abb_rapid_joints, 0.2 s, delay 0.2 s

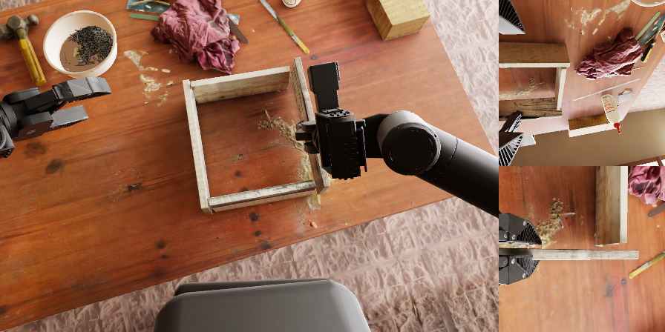R joints -53 -50 66 -117 -120 34 -71, 455 -120 86, 47 9 -88, 18 -98 -1, 14. L joints -89 91 -91 -111 149 41 14, 445 259 248, 50 -64 -58, 7 -64 76, 108. Camera 150 -1 868, 27 2 -96, 0 -100 -2
T_ROB_R: MoveAbsJ [-52.6,-50.0,65.8,-116.5,-119.6,34.4,-70.6], vmax, fine, tool0;
T_ROB_R: g_MoveTo 13.6;
T_ROB_L: MoveAbsJ [-88.9,91.5,-91.4,-111.4,149.4,41.0,13.7], vmax, fine, tool0;
T_ROB_L: g_MoveTo 108.0;

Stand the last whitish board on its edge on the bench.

T_ROB_R: MoveAbsJ [-52.0,-49.7,66.2,-116.0,-118.5,34.1,-70.0], vmax, fine, tool0;
T_ROB_R: g_MoveTo 0.0;
